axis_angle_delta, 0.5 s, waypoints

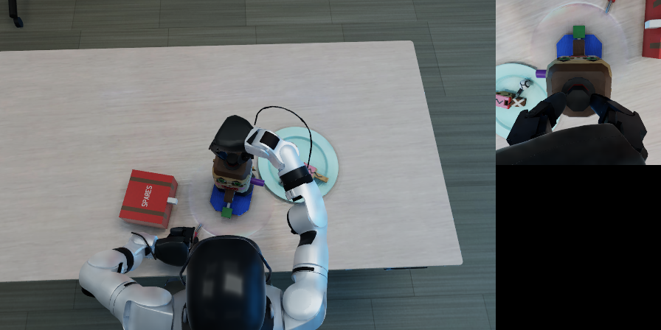R 360 -3 206, -10 1 -100, 23 97 -2, 27, tips -9 65 130, -10 99 129, -47 40 57. L 196 116 13, 62 -40 -67, -54 -84 0, 15, tips 2 72 121, 1 95 127, 45 46 56. Camera 28 -32 1064, 34 -1 -94, -1 -100 1

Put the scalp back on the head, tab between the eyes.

right position: -0.1 0.0 0.7; rotation: -0.57 -0.25 0.79 0.3; gripper: 4.3; thumb: -0.1 -0.4 0.1; index: -0.1 0.3 0.1
left position: 0.1 -0.1 1.5; rotation: 0.15 0.21 0.97 0.1; gripper: 0.0; index: 0.0 0.0 0.0
